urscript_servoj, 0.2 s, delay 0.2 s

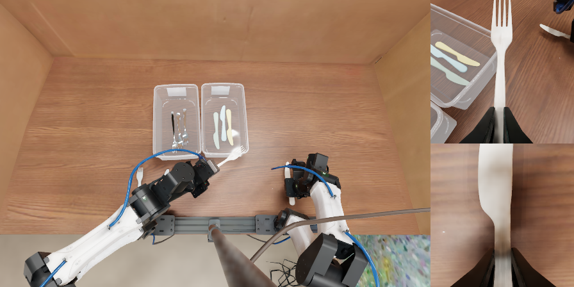R joints -20 63 26 -51 0 -22, 131 -299 37, 3 -1 -100, 1 -100 1, 16. L joints -49 46 31 -21 5 5, 173 24 183, 45 -66 -59, -83 -55 -2, 9. Camera 26 37 899, 32 -4 -95, 0 -100 4
servoj([-0.3456, 1.1040, 0.4597, -0.8979, -0.0055, -0.3806]) # right
rq_move(211) # right
servoj([-0.8583, 0.8103, 0.5395, -0.3731, 0.0893, 0.0836]) # left
rq_move(231) # left

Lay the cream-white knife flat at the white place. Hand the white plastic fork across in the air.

servoj([-0.3556, 1.1401, 0.4210, -0.8629, -0.0092, -0.3846]) # right
rq_move(255) # right
servoj([-0.9524, 0.8961, 0.5393, -0.3322, 0.0065, 0.0026]) # left
rq_move(255) # left
